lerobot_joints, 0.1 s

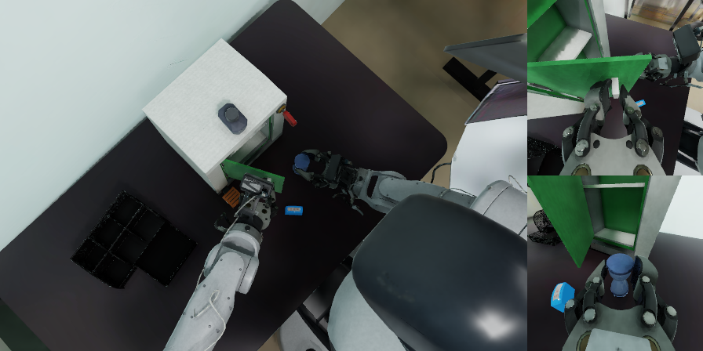R joints -107 -62 70 -101 -75 0 -20, 380 -141 98, 91 42 -5, 42 -91 0, 44. L joints 11 -41 11 -115 23 5 -11, 385 -15 210, 36 -78 -51, -91 -41 -1, 12. Camera 253 126 1334, 14 -13 -98, -70 -71 0
{"right_j1.pos": -106.8, "right_j2.pos": -62.5, "right_j3.pos": 70.0, "right_j4.pos": -100.6, "right_j5.pos": -75.5, "right_j6.pos": 0.1, "right_j7.pos": -19.6, "right_grip.pos": 36, "left_j1.pos": 10.5, "left_j2.pos": -41.1, "left_j3.pos": 11.3, "left_j4.pos": -115.2, "left_j5.pos": 22.8, "left_j6.pos": 5.0, "left_j7.pos": -11.1, "left_grip.pos": 10}

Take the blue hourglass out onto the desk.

{"right_j1.pos": -106.9, "right_j2.pos": -62.2, "right_j3.pos": 70.2, "right_j4.pos": -100.8, "right_j5.pos": -75.3, "right_j6.pos": 0.0, "right_j7.pos": -19.6, "right_grip.pos": 30, "left_j1.pos": 15.6, "left_j2.pos": -45.8, "left_j3.pos": 7.6, "left_j4.pos": -117.9, "left_j5.pos": 22.6, "left_j6.pos": 20.8, "left_j7.pos": -14.5, "left_grip.pos": 4}
